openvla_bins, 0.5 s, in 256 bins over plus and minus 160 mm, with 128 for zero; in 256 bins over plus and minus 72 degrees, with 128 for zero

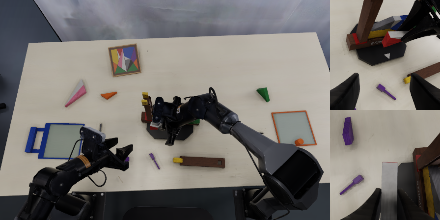R -9 53 781, -49 31 81, 16 -89 43, 15. L -131 106 697, 55 -28 79, 83 28 -48, 53. Camera 907, -1 -37 -93

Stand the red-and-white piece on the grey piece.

130 92 157 129 128 126 0 128 128 128 129 128 128 136
